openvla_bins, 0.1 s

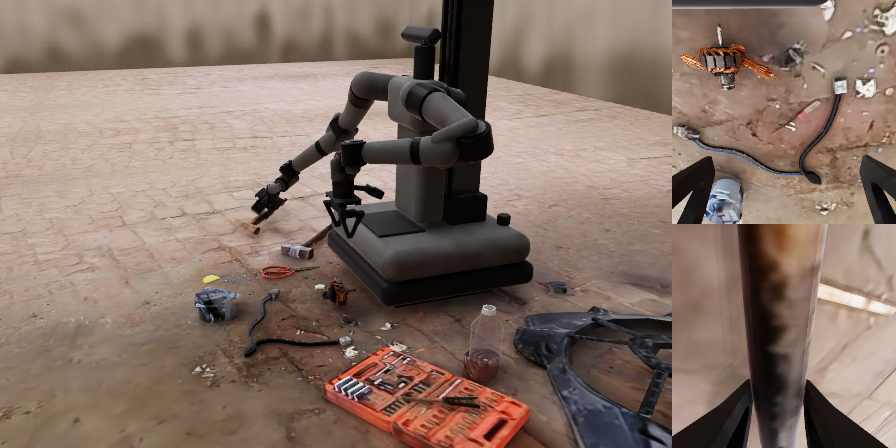R -281 -36 2553, -34 71 61, -84 -53 14, 31. L 20 11 1732, 2 94 34, 35 32 -88, 89. Camera 882, 0 -94 -34

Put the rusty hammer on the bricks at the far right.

128 128 128 128 129 128 0 128 128 128 128 128 128 252
